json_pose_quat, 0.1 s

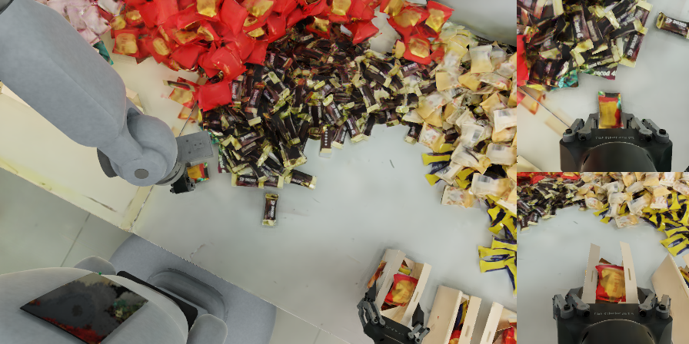R 246 -385 55, 71 2 -70, 2 -100 0, 82. L 275 70 15, 6 -8 -99, -77 -64 0, 36. Camera 211 -116 960, 14 7 -99, 44 -90 0
{"right": {"position": [0.246, -0.385, 0.055], "rotation": [0.004, -0.922, -0.012, -0.386], "gripper": 0.082}, "left": {"position": [0.275, 0.070, 0.015], "rotation": [0.021, 0.903, -0.426, 0.045], "gripper": 0.036}}

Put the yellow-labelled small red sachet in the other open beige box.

{"right": {"position": [0.258, -0.384, 0.077], "rotation": [0.004, -0.921, -0.011, -0.389], "gripper": 0.101}, "left": {"position": [0.268, 0.076, 0.038], "rotation": [0.022, 0.904, -0.425, 0.046], "gripper": 0.033}}
